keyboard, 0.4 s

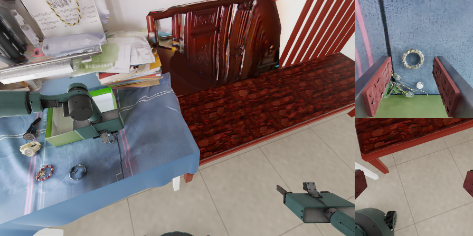R 408 623 143, -3 77 63, 100 2 2, 86. L -280 624 343, 0 100 1, -94 0 -34, 35. Base. Camera 653, 0 81 58, 100 0 0

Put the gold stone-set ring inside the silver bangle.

L> d1 f7
